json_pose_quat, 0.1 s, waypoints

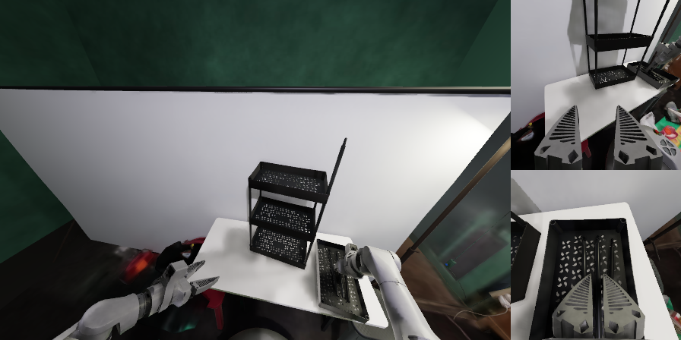R 464 -443 26, 35 -12 -93, -33 -94 0, 23. L 375 217 203, 63 -50 -59, -63 -78 0, 89. Base. Camera 55 22 884, 87 0 -49, 0 -100 1
{"right": {"position": [0.464, -0.443, 0.026], "rotation": [0.031, 0.968, -0.163, 0.188], "gripper": 0.023}, "left": {"position": [0.375, 0.217, 0.203], "rotation": [0.148, 0.842, -0.297, 0.426], "gripper": 0.089}, "base": [0.000, 0.000, 0.000]}

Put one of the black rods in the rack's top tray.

{"right": {"rotation": [0.029, 0.968, -0.163, 0.187], "gripper": 0.005}, "left": {"gripper": 0.090}}
